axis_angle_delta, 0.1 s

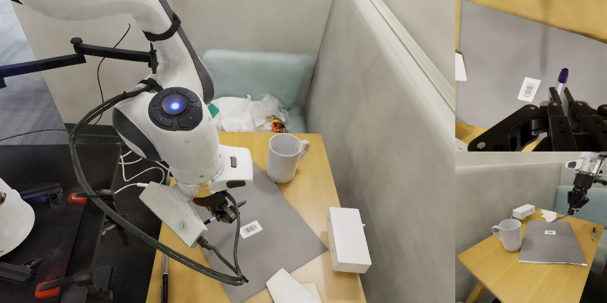R 444 8 134, 15 17 -97, -66 75 3, 8. Camera 435 -380 713, 5 70 -71, 100 -8 0

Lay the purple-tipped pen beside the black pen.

position: -2.1 -2.2 -1.0; rotation: 0.11 -0.31 0.95 8.9; gripper: 0.0
